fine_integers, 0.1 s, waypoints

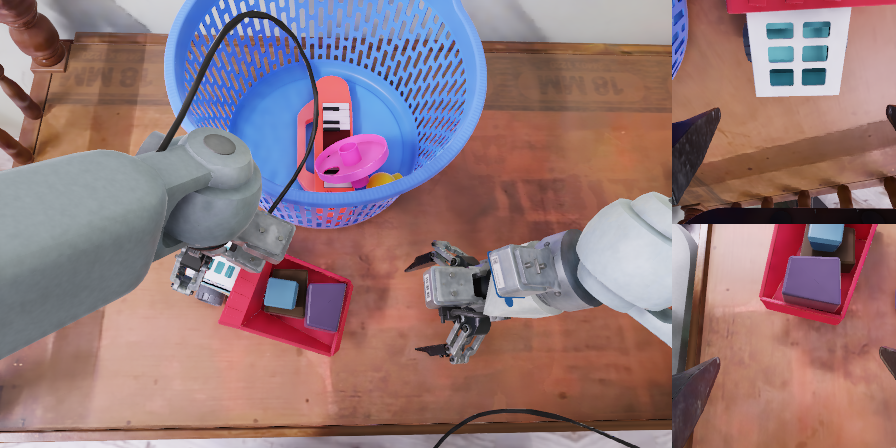R 268 -130 221, 1 51 -86, 100 7 6, 101. L 363 151 187, 13 19 -97, -93 36 -5, 100. Camera 144 2 865, 35 -5 -93, -1 -100 5
26824,-13013,22114,-18472,-20217,-5584,10110,36273,15103,18669,-16565,24020,1264,10048

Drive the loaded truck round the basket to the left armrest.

26878,-13040,22065,-18514,-20196,-5569,10135,36219,15165,18587,-16607,24001,1261,10140
